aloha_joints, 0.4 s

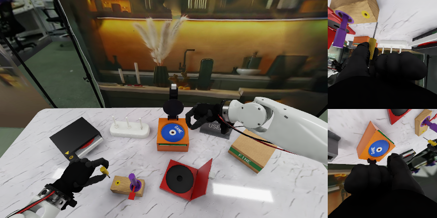R joints -33 -31 16 -92 3 -10 20, 467 -127 204, -38 80 -47, -91 -23 34, 0, tips 14 -142 183, 12 -160 185, 10 -130 121, 20 -128 110, 29 -125 98. L joints 136 -61 -100 -120 59 -16 12, 317 198 135, 15 -68 -72, 99 11 11, 14, tips -35 145 180, -35 178 182, -16 137 116, -2 136 108, 9 134 100. Camera 74 -30 702, 71 1 -71, -1 -100 -2
[2.379, -1.069, -1.742, -2.089, 1.027, -0.281, 0.213, 0.14, -0.035, 0.145, 0.180, -0.035, 0.178, 0.182, -0.016, 0.137, 0.116, -0.002, 0.136, 0.108, 0.009, 0.134, 0.100, -0.578, -0.540, 0.286, -1.612, 0.050, -0.180, 0.349, 0.00, 0.014, -0.142, 0.183, 0.012, -0.160, 0.185, 0.010, -0.130, 0.121, 0.020, -0.128, 0.110, 0.029, -0.125, 0.098]

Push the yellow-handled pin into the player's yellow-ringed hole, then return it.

[2.374, -1.044, -1.732, -2.150, 0.913, -0.308, 0.089, 0.00, -0.035, 0.144, 0.181, -0.035, 0.178, 0.182, -0.016, 0.137, 0.116, -0.002, 0.136, 0.108, 0.009, 0.134, 0.100, -0.578, -0.540, 0.286, -1.612, 0.050, -0.180, 0.349, 0.00, 0.014, -0.142, 0.183, 0.012, -0.160, 0.185, 0.010, -0.130, 0.121, 0.020, -0.128, 0.110, 0.029, -0.125, 0.098]
